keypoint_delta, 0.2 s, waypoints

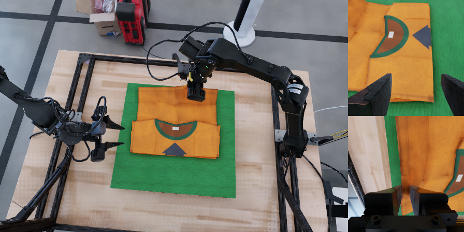R 72 802 425, -30 95 1, -6 -1 -100, 12. L -173 775 217, 83 56 5, 4 3 -100, 47. Camera 971, 1 94 35, 100 -1 0

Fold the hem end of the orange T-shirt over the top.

R498454472500499491502500515 L500500500500500496500500505
